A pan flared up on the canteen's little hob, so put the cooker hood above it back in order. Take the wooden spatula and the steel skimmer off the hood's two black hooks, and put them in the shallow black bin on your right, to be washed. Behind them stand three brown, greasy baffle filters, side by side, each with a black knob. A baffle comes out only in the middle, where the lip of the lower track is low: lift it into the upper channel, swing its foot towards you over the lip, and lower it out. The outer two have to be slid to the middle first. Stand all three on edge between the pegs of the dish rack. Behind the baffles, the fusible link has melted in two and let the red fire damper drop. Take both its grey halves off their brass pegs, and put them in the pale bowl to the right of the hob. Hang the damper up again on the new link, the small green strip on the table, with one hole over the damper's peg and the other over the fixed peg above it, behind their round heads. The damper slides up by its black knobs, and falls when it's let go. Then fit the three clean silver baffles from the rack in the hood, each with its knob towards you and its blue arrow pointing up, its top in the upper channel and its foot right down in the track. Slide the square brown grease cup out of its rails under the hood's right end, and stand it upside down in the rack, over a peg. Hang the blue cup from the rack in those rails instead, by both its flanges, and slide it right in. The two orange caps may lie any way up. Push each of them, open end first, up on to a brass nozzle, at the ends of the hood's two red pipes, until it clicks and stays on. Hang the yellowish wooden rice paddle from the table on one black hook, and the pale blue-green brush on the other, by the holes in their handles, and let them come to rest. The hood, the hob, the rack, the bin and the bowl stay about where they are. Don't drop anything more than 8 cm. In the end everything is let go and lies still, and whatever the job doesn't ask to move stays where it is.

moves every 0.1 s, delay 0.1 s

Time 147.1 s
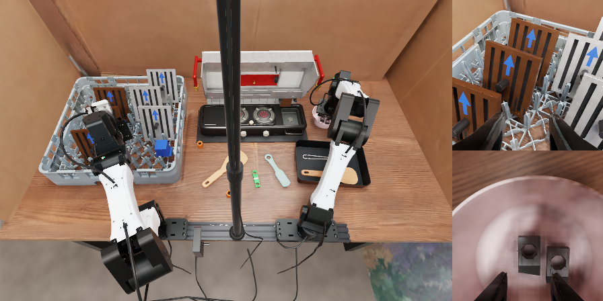C559 R609714415509596526594500466028 L407659370463543582592500540031

R501445506506500498500
R501438505507500498500
R501431504508500498500
R501439505508500498500
R502447492507499501515 L507506509500503500500
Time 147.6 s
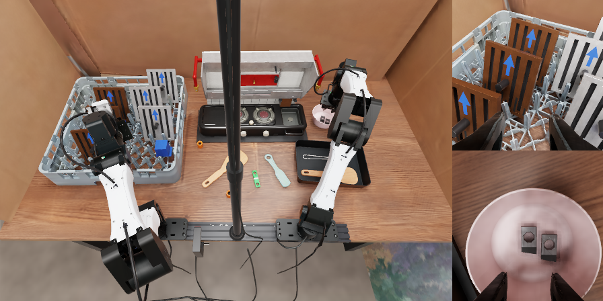C559 R609703415509597524594500466028 L407659370463543582592500540031

R501456477503499504515 L513513518500506499500
R501462474502498504508 L514517519499506499500
R499470467503497504500 L521521516498507498500
R494480460503495505500 L530520516500509498500
R490485457502493506500 L534517517501510499500
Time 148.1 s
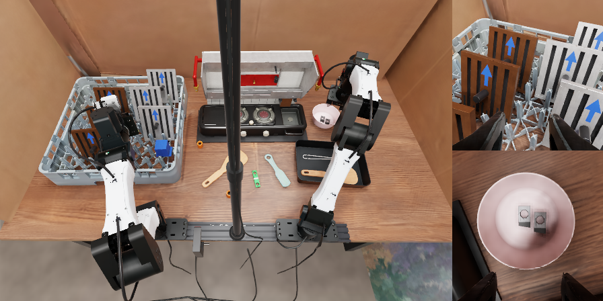C559 R609691407505597524594503466042 L414658377472539588595500531031

R488485459503493505500 L536520514501509499500
R485488460504492504500 L537523511500508499500
R483490459503492504500 L537524509500507499500
R487490471503494503500 L523522505499503499500
R484492474503494503500 L522523504499503499500
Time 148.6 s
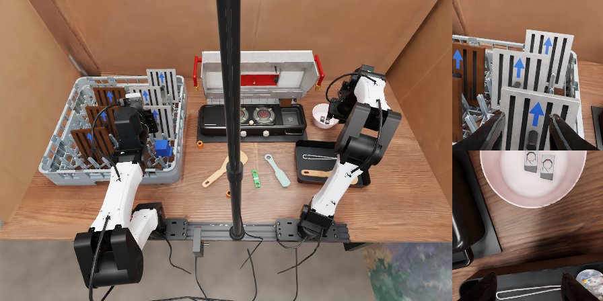C559 R603689390498597523596509472042 L432659384488532594599498513031

R477496471503493503500 L526523505500504499500
R471498466502492503500 L534524506500506500500
R476495475503493502500 L524524503498503500500
R474496476503494501500 L524524503499503500500
R469499474502493500500 L528523505500504501500
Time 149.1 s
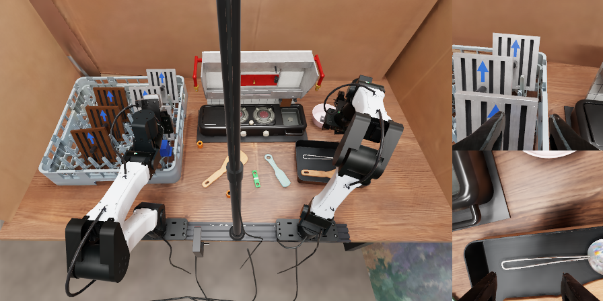C559 R597690379494598521596511476042 L444661387497528596600497504031

R465502469500493499500 L535526506500506501500
R475499479502496499500 L522525503498503501500
R474499482501496499500 L521524503498503502500
R469501481500496498500 L526521505500504503500
R462502478500494498500 L535523507501506503500
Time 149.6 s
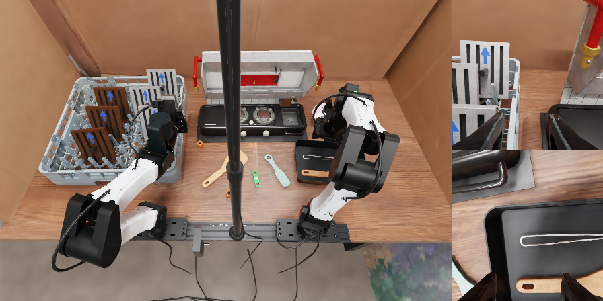C559 R585692370492598519598512483042 L459662390507520598600496493031

R473501483500497498500 L522524503498504504500
R474500484500497498500 L515521502497502504500
R470502482499497497500 L512512503500502503500
R462503478498495497500 L517509505501503502500
R473501483499498497500 L512508503500502503500
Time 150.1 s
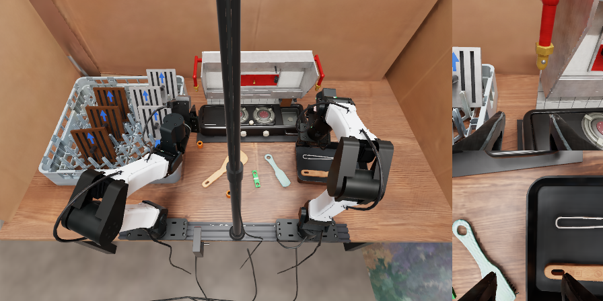C559 R570693365492598515599510492042 L470664393515516598599496486031

R474502483499498497500 L513504505501503502500
R471503481499498497500 L515498507503503501500
R464504478499496497500 L520496510504504501500
R476502483500498498500 L516495508503503502500
R478502483500499497500 L522498512504506502500
